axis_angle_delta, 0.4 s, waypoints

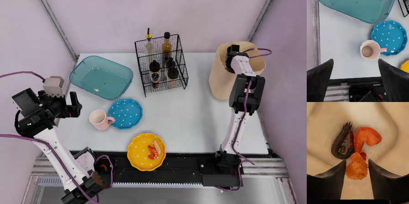R 444 -405 58, 20 -28 -94, -66 -75 9, 42. L 186 354 290, 81 -7 -58, -8 -100 1, 86. Camera -198 -23 943, 52 4 -86, 1 -100 -4

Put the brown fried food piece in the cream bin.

right position: 0.0 0.0 0.1; rotation: 0.18 -0.40 -0.90 0.2; gripper: 5.6
left position: 0.0 0.0 0.0; rotation: 0.14 0.24 -0.96 0.1
